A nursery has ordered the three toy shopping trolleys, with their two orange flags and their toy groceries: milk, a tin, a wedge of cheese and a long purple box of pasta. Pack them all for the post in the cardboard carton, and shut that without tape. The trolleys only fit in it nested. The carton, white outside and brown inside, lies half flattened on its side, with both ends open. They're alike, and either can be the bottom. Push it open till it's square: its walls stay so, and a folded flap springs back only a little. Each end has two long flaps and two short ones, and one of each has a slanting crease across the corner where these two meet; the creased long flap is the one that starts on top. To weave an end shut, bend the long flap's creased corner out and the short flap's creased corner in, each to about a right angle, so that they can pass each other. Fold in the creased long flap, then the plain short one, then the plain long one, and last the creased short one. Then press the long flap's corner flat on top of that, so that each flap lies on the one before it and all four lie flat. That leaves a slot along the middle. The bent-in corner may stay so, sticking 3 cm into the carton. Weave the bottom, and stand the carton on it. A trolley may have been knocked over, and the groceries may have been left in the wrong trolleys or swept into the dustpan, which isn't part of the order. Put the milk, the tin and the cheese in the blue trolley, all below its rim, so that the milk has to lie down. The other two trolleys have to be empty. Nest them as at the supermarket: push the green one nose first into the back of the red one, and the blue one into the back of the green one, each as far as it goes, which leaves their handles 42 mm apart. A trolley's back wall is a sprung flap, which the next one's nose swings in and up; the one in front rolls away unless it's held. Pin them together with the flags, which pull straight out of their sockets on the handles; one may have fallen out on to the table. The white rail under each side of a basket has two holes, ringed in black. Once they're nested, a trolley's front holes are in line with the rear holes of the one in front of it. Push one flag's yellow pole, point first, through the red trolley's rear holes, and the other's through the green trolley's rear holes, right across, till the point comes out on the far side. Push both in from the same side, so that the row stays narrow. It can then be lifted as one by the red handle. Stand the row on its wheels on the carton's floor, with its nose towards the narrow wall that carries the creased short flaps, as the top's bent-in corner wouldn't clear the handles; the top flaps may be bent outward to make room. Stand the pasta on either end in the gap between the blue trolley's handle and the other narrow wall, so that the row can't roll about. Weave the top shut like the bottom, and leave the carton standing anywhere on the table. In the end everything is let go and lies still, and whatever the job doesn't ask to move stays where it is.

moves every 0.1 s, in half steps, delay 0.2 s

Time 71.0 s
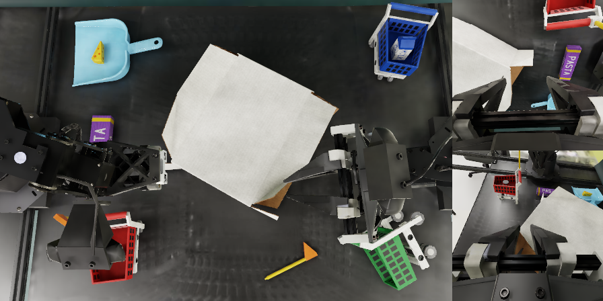C575 R521644276412547501500496600013 L461650284515599508402516490063

R540566525499546482495 L587528509460448488500
R509568515503542488500 L586528516460446486500
R464578498505536498494 L586522526461444484500
R428578486504532506500 L587520535463444485500
R435544489505518509500 L587516546466444484500
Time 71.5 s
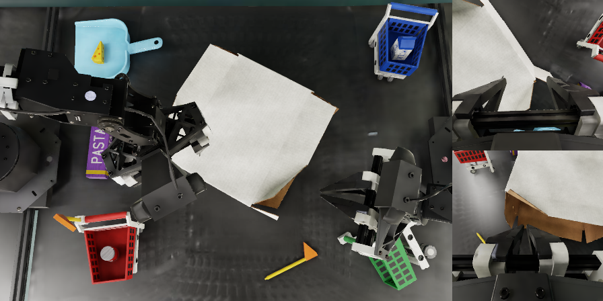C575 R531662276424560525531500595000 L477656291526596489418516445063

R458510502506508507500 L584514553466444482500
R474490511506504507500 L581512565468442483500
R477484514503504508500 L578512575469442481500
R479484515501504507500 L554508543479464487500
R481484514501504507500 L533504509489484491500
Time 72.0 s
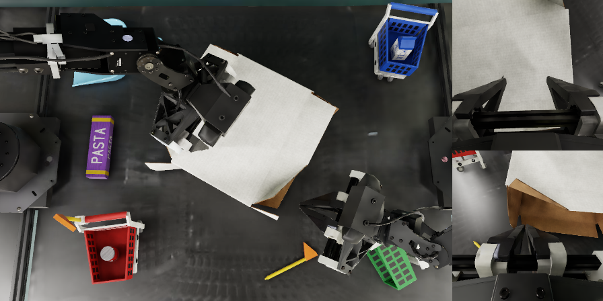C575 R525669273425559530537499593000 L492660308543589483452507412063

R486488514502504505500 L522498483493498495500
R490492513 L519500475
R494496510 L515500478
R498500506 L515500478
L514500482
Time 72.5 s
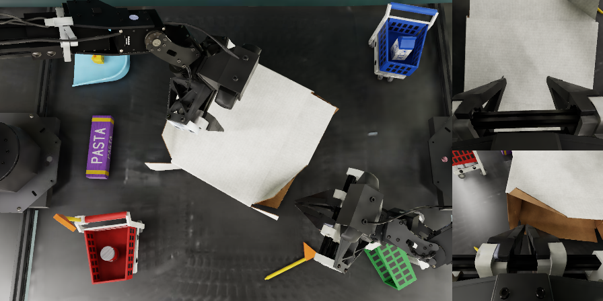C575 R523667275424557532538499592000 L495660312547587483460504409063

L508502486
L503500493
hold
hold
hold
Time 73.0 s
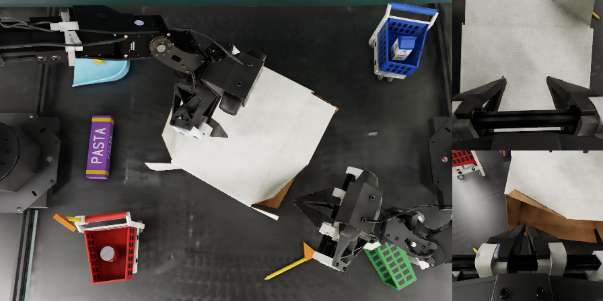C575 R523667275424557532539500592000 L496660309547586482459504409063

L514516493500508500500
L526532484500518500500
L520526487500516500500
L510528491500510500500
L502530501
L499524502
L488526504
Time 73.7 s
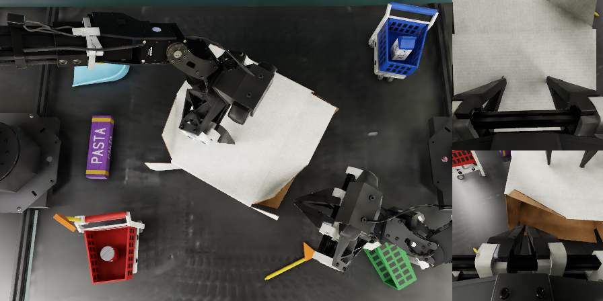C575 R523667275424557532539500592000 L500665308547586478452504412063

L480528507
L480526507
L482526512
L487524516501502507500
L488524519501502507500
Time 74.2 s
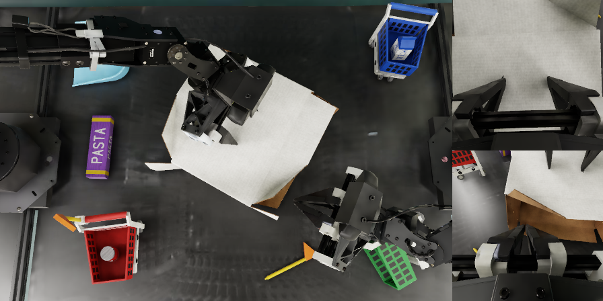C575 R523667275424557532539500592000 L501666308549584477452504412063

L491524522503502508500
L491526527501500507500
L491524527502500505500
L489526522501500507500
L486526518503500508500
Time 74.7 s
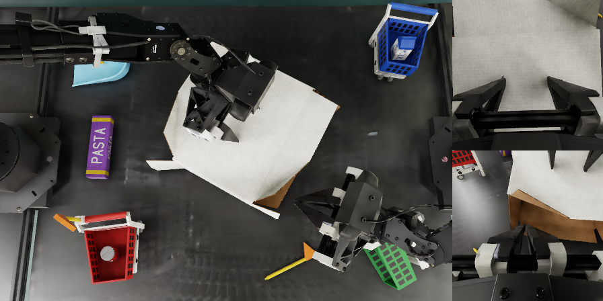C575 R523667275424557532539500592000 L502666309549584477452504412063

L485528516503502508500
L484528513503502508500
L484528513501502507500
L484528513501502507500
L484526513503502508500
L484526513503502508500
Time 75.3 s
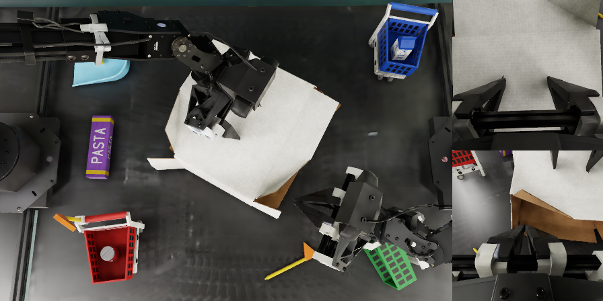C575 R523667275424557532539500592000 L502666310549584477452504412063

L484526513503500508500
R486478507500510500500 L487528516503500508500
R471452514500520500500 L489526522503502508500
R461460532500518500500 L487526521503502508500
R462478545498510499500 L487528516501502507500
R462492552 L484528513501502507500
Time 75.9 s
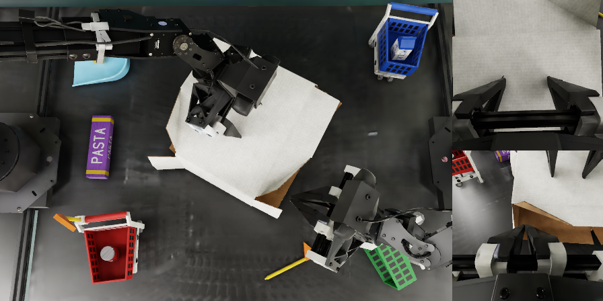C575 R518662278427556538546499589000 L503666311549584478453504412063

R462494552 L484526513503502508500
R474494533 L484526513503502508500
R484494517 L484528513503502508500
R507498477 L485528511503502508500
R522502451 L483528510503502508500
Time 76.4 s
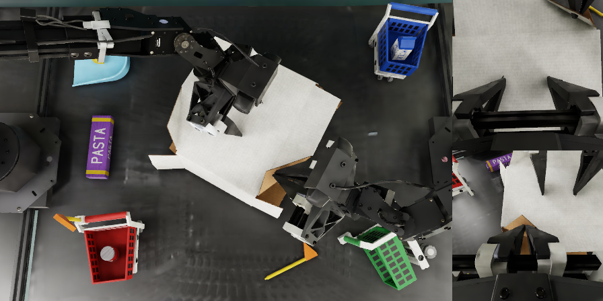C575 R513661285427557538547500588000 L503666311549584478452504412063

R532504427 L483528510503502508500
R534504415 L483528510501502507500
R514514417 L483528510501502507500
R494524420 L484528508501502507500
R489522446 L483526510503502508500
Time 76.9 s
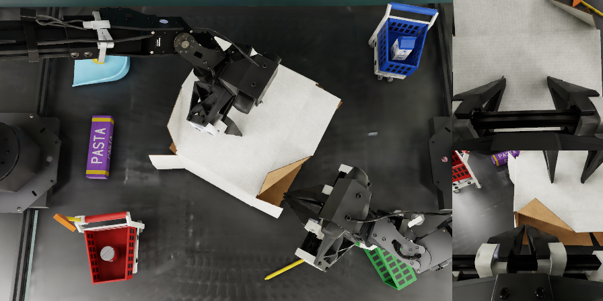C575 R518663271428557539547499588000 L503666311549584478452504412063

R485536479 L483528510503502508500
R480552503 L483528510503502508500
R491546527 L483528510503502508500
R507530548 L483528510503502508500
R509526558 L481528510503502508500
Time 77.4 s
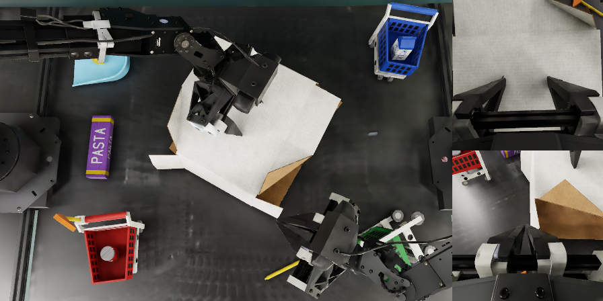C575 R515670268427557538546501589000 L503666312549584478452505412063

R504524555 L483528510503502508500
R496522542 L484526508501502507500
R491522533 L482528508501502509500
R496518520 L483526510501502507500
R503514514 L483528510503502508500
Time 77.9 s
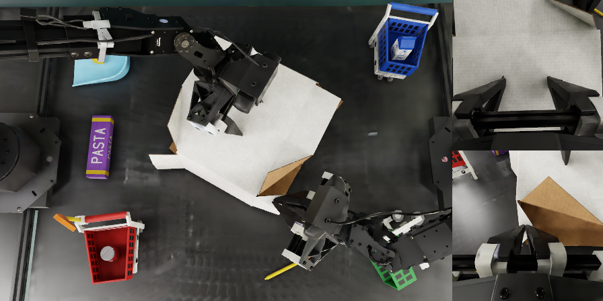C575 R514675276427557538546501589000 L503666312549584478453505412063

R525492497 L483528510503502508500
R543472485 L482528508503502508500
R558450489 L482528508503502508500
R562438495 L481526510501502507500
R562442508 L482528508501502509500
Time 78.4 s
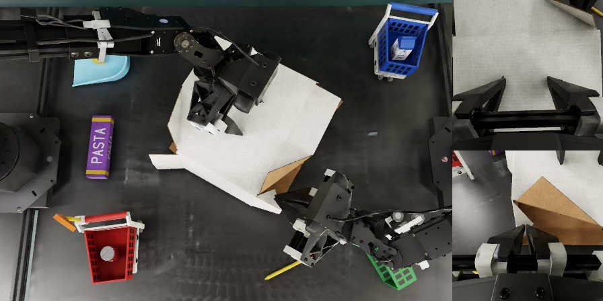C575 R518672276428557539547500588000 L503666312550584478453505412063

R560448522 L482526508501502509500
R561454535 L482528508501502509500
R556460538 L482528508501502507500
R551476551 L482528508501502507500
R547490564 L482528508503502510500
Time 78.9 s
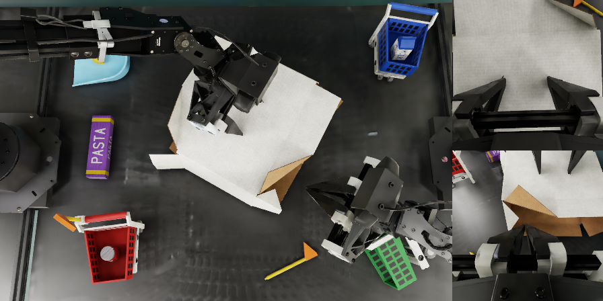C575 R529659281427556539547501588000 L503666312550584478453505412063

R544498578 L482528508503502510500
R530502555 L482528508503502508500
R521506556 L482528508501502507500
R517506565 L482528508501502507500
R515504560 L482528508501502509500
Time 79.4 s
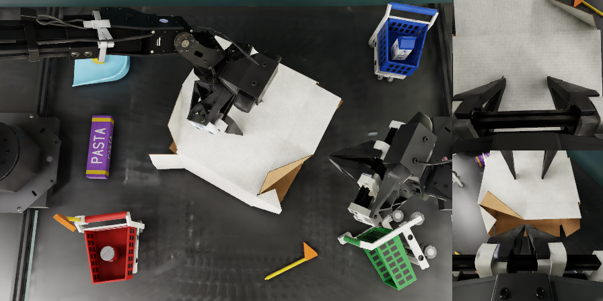C575 R536656293427556538547501588000 L503666312550584478453505412063

R485506548 L482528508503502510500
R457510537 L480528507501502509500
R464522526 L482528508503502508500
R478530513 L482528508503502508500
R492548499 L483526506501502507500
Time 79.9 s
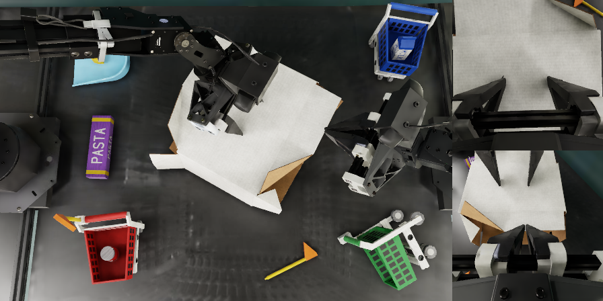C575 R533658305427557539548500588000 L503666312550584478453505412063

R500566496 L483528506501504507500
R497582503 L480528507503504510500
R490586509504496495500 L482528508501502509500
R474578522504496495500 L482528508501502509500
R461566532503498493500 L483528506503502508500
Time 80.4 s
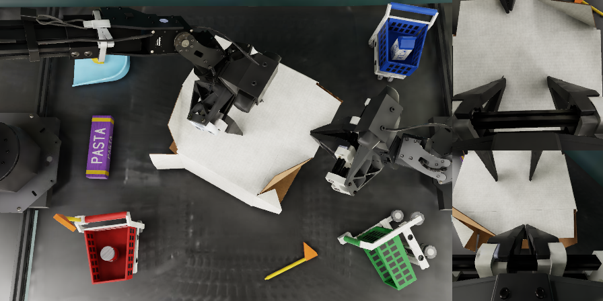C575 R529669304426555538547502588000 L503666312550584478453505412063

R477542540502500494500 L482526508503502508500
R493520545 L482528508501502509500
R510506539501504498500 L480528507501502509500
R528504533500508496500 L483526506501502507500
R544504514495518491500 L483528506503502508500
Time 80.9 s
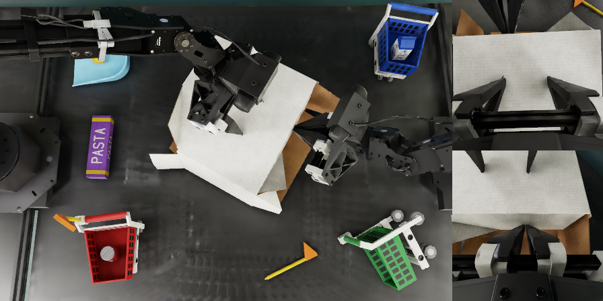C575 R525677311427557538546500589000 L503666312550584478453505412063

R553502496491524490500 L481528505503504510500
R559502483490528487500 L481528503501504509500
R557504476490526487500 L483526504501502507500
R551504480491524490500 L483526506503502508500
R541502484492520493500 L481526505503504508500
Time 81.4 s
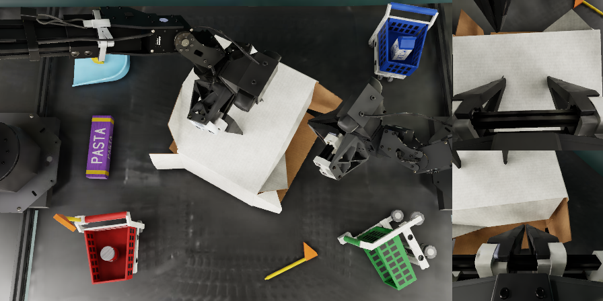C575 R535677311439564547562501579000 L503666312550584478453505412063

R532502485494516493500 L481526503501504509500
R525500486496514494500 L481526505501502509500
R520500487496510494500 L483526504501502507500
R516498487495508496500 L483526504501504507500
R515498489497508497500 L481526503501502507500
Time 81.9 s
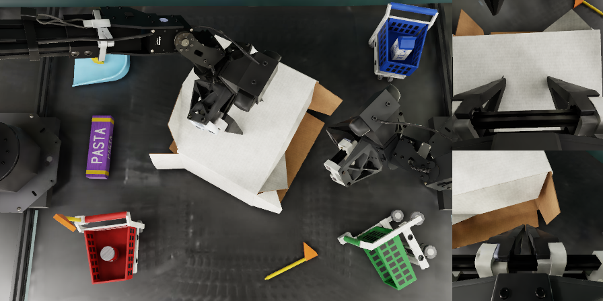C575 R542677309448568551571500571000 L503666312550584478453505412063

R516496487497508497500 L481526505503504508500
R513498488497506497500 L481528503501504509500
R506498491 L481528503501502509500
R500498494 L483526506501502507500
R498498495 L483526506503502508500
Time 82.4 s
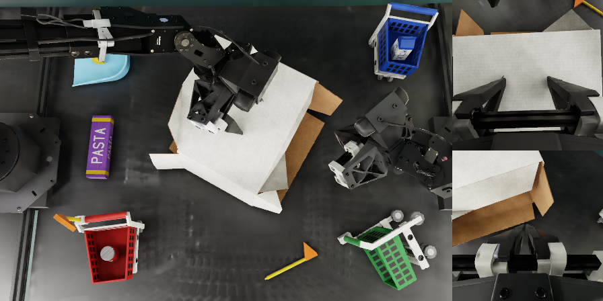C575 R544677308453570553575500566000 L503666312550584478453505412063

R498498495 L481526505503504508500
R498498495 L481526503501504509500
R500500496 L481528503501504509500
L483526504501502507500
L481528505503502508500
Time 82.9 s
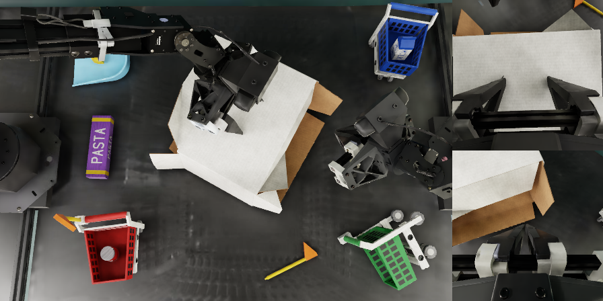C575 R544677308452571553574501567000 L503666312550584478453505412063

L481526505503504508500
L481526505501504509500
R527508541 L481526505501502509500
R552516584500498500500 L481528503501502509500
R569522616 L483526504501502507500
R574528622501500498500 L483526504501504507500
R525522592 L481526503501502507500
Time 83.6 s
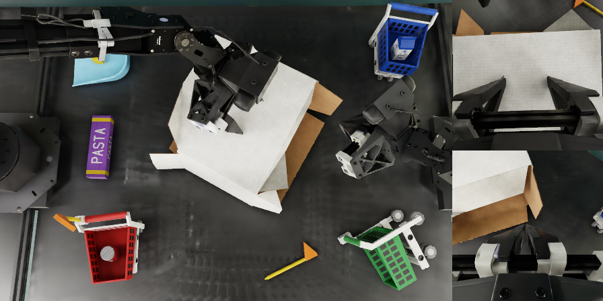C575 R549678318450570551573502568000 L503666312550584478453505412063

R480518565 L481526505501502509500
R457514504 L481528503501504509500
R448506464 L481528503501502509500
R442502440 L483526506503502508500
R439504437 L483526506503502508500
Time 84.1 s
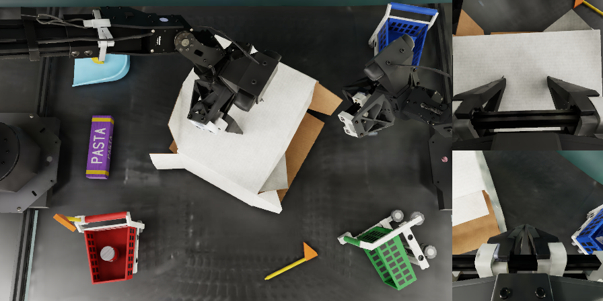C575 R547680329451570552573500569000 L503666312550584478453505412063

R431504457 L481526503501504507500
R423502477 L481526505501504507500
R442516494 L481528503503504510500
R463530500 L481528503503504510500
R503528486500486500500 L481528505501502509500
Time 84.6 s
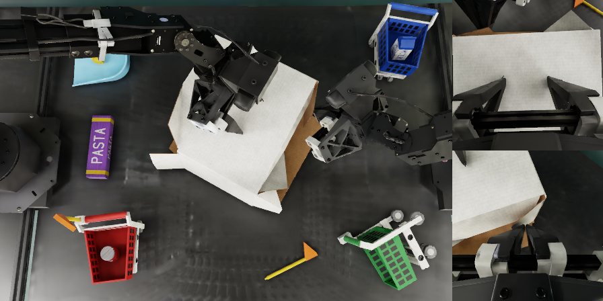C575 R532681320451570551573500569000 L503666312550584478453505412063

R532520470500472500500 L483528506501502507500
R556516458501462498500 L481528505501502507500
R563514450501456498500 L481528503501502509500
R558524448499462497500 L481526503501502509500
R549534449499468497500 L481528503501504509500
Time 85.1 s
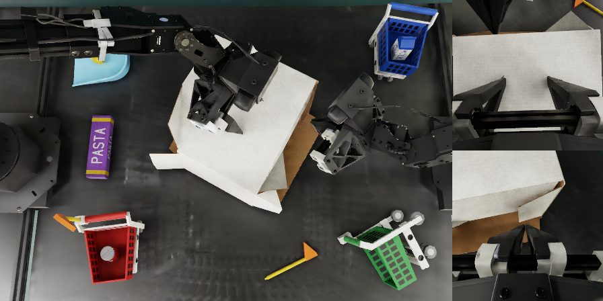C575 R537684313441569541557500582000 L503666312550584478453505412063

R526560441500480496500 L481528505501502507500
R508580437501490496500 L481528503501502507500
R494576461504496495500 L481526503503504508500
R480558490 L481526503501504509500
R467530517 L481528503501502509500
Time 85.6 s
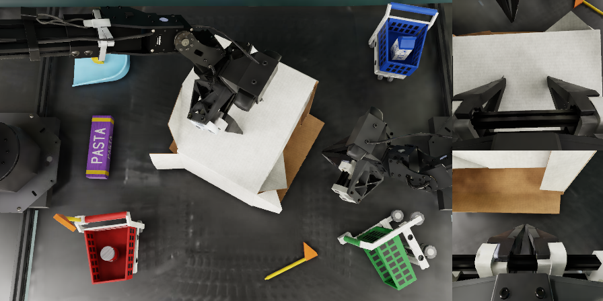C575 R541696299436571531545501589000 L503666312550584478453505412063

R463514528 L481528505501502507500
R462502536 L481528503501502507500
R460494536 L481526503501504509500
R462478534 L481526503501504509500
R461464534 L481528503503504508500
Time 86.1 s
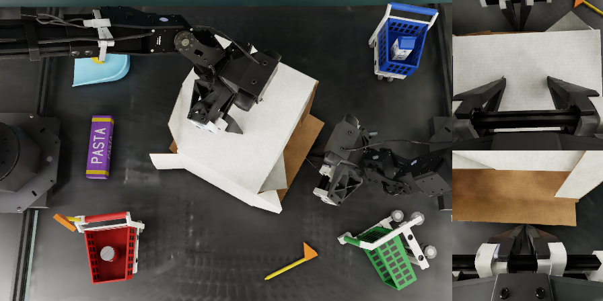C575 R532699303436570531544500590000 L503666312550584478453505412063

R457458526 L482526501503502508500
R455460516497506503500 L483528504503502508500
R470474488497506503500 L481528503501504509500
R486484466497506503500 L481528503501504509500
R522488429496504500500 L481528503501502507500
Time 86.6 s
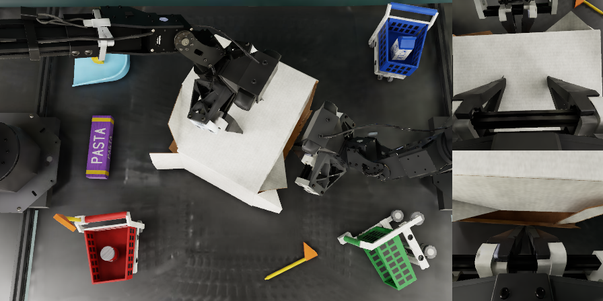C575 R524694305438572532545499589000 L503666313550584478453505412063

R558494400495502496500 L481528503501504507500
R546498387494500493500 L480528503501504509500
R523504391495502491500 L481528503501504509500
R485504393495504491500 L482528501501502509500
R463504388495506491500 L482528501501502507500
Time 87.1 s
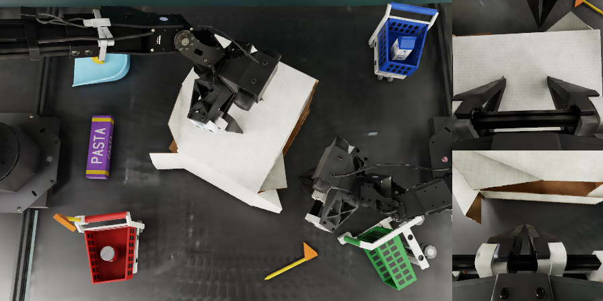C575 R529692284439574529543500590000 L503666313550584478453505412063

R454506384495504491500 L482526501501504507500
R448504382494504493500 L480528503501502509500
R450504437495504496500 L481528503501502509500
R454502492498502499500 L481528503501502509500
R452500533499504502500 L481528503501502509500
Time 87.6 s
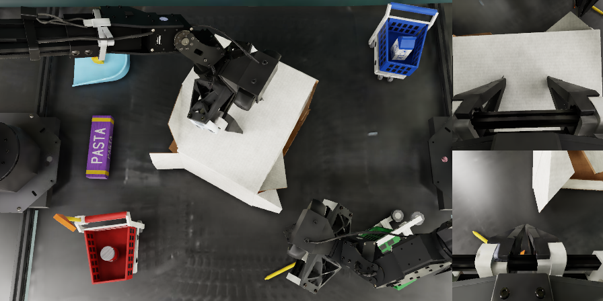C575 R520693260444578527544500590000 L503666313550584478453505412063

R451498547500504504500 L481528503501502509500
R479498563504504510500 L481528503501502509500
R504498575507502516500 L481528503503502508500
R513500585511502520500 L481528503501502509500
R505492590514500525500 L480528503501504509500
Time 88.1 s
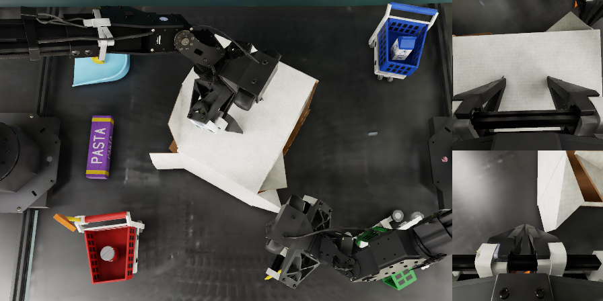C575 R514694269440574530545500589000 L503666313550584478453505412063

R486488583514500525500 L480526503501504509500
R473482573513500522500 L481528503501502509500
R499474540509502510500 L482528501501504509500
R532474517503504499500 L482528501501504509500
R573472491494506487500 L481526503501502507500
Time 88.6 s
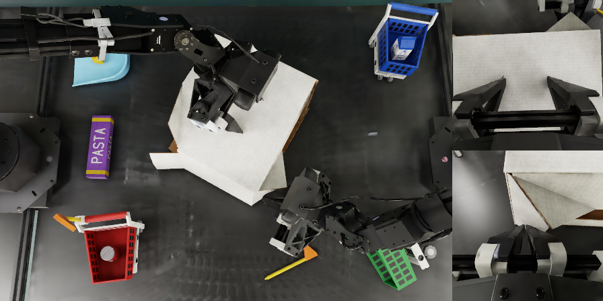C575 R511692280429562534543500590000 L503666313550584478453505412063

R600474465487504478500 L482526501501502507500
R576486466490500483500 L481528503501502509500
R542494487492502493500 L481526503501502507500
R517500507 L481528503501504509500
R510500508 L481528503501504509500
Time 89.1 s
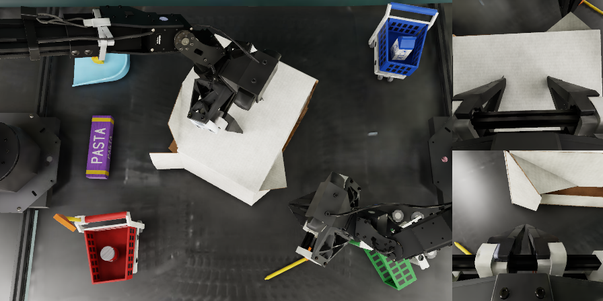C575 R524687275436570532544500590000 L503666313550584478453505412063

R508500507 L481528503501502509500
R508500507 L482526501501504507500
R506500507 L482528501503504508500
R502500505 L481526503501502507500
R502502505 L481528503501504509500
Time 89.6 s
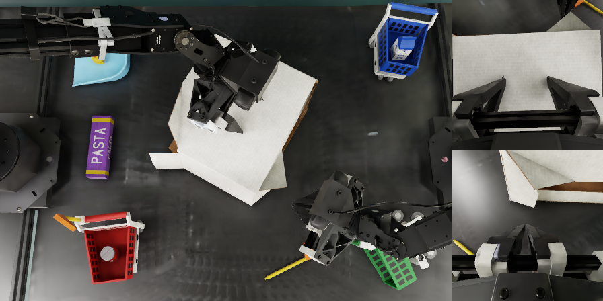C575 R525687276436570531545501589000 L503666313550584478453505412063

R500500504 L481528503501504509500
L482526501501504507500
L482526501501504507500
L481526503503502508500
L481526503503502510500
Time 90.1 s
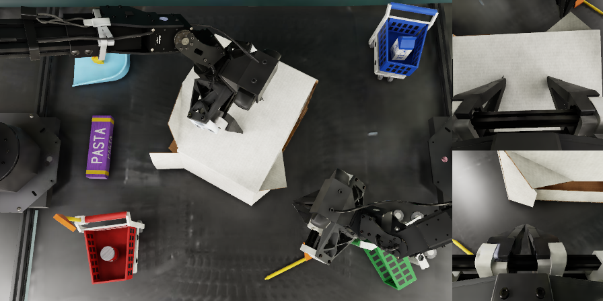C575 R525688276436570532545500589000 L503666313550584478453505412063

L481528503501504509500
L482528501501504507500
L481526503503504508500
R504470506 L481528503503504508500
R507442514 L481528503501504509500
R510422519 L481528503501504509500
